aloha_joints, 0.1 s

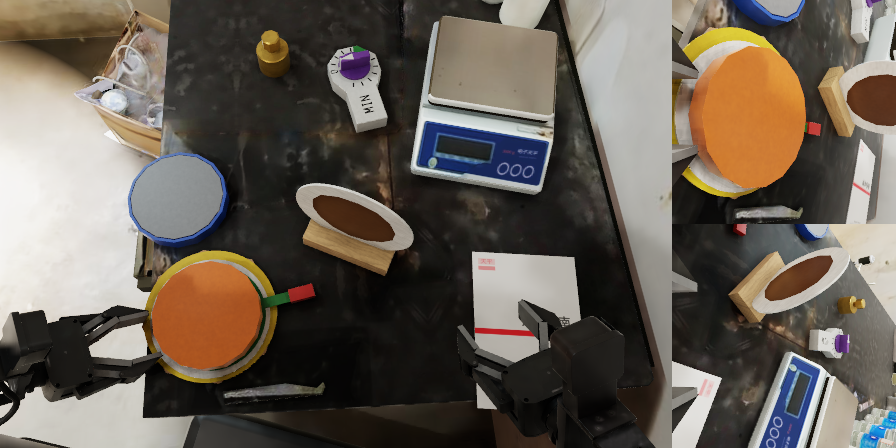R joints 36 -17 -13 -159 2 59 42, 304 -196 123, 66 48 -58, 59 -81 0, 70. L joints 93 79 25 -129 31 -15 4, 199 213 20, 52 -65 -56, -78 -62 0, 51. Camera 155 -53 719, 35 9 -93, 25 -97 0
[1.623, 1.370, 0.443, -2.245, 0.542, -0.258, 0.074, 0.48, 0.620, -0.288, -0.220, -2.775, 0.031, 1.035, 0.727, 0.65]

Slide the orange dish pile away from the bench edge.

[1.604, 1.415, 0.429, -2.256, 0.565, -0.244, 0.110, 0.47, 0.620, -0.288, -0.220, -2.775, 0.031, 1.035, 0.727, 0.65]
